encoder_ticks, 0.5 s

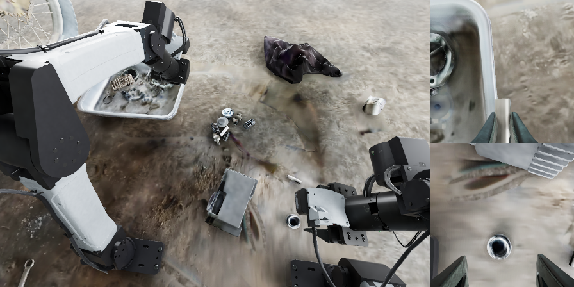R joints -2 56 39 -74 -30 -94, 123 -172 110, 0 50 -87, 100 3 2, 53. L joints -8 115 93 -39 0 0, 493 184 113, 47 -7 -88, -15 -99 0, 12. Camera 52 -2 562, 44 10 -89, 11 -99 -5
2030,2689,2489,1211,1706,980,53,1954,3362,3106,1602,2047,2052,12

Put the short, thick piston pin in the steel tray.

2030,2689,2489,1211,1706,980,54,2060,3307,3009,1723,2117,2165,0
